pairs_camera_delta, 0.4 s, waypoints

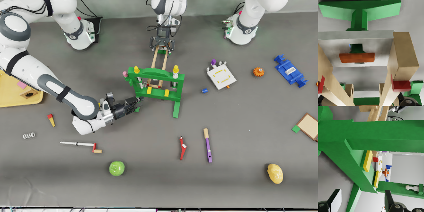R -93 -25 1026, 85 -38 38, 19 -44 -88, 60. L 12 -298 1138, -10 88 46, 98 17 -10, 77. Camera 1061, -4 -32 -95

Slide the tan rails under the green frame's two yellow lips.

R: position x=+6 y=+6 z=-6 rotation rx=+1.0 ry=+0.0 rz=-0.6 grip=+1 | L: position x=+24 y=+4 z=-5 rotation rx=-0.4 ry=+0.8 rz=-1.3 grip=-40
